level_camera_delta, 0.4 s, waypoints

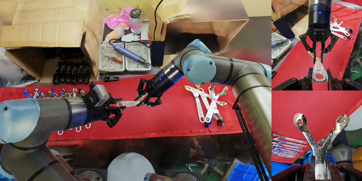R 4 590 183, -67 62 -41, 52 1 -85, 19. L -61 498 144, 53 78 32, 52 -1 -85, 27. Camera 788, -1 93 37, 100 1 0

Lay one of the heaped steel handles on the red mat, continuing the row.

R500500500500500500481 L498498499500500500543
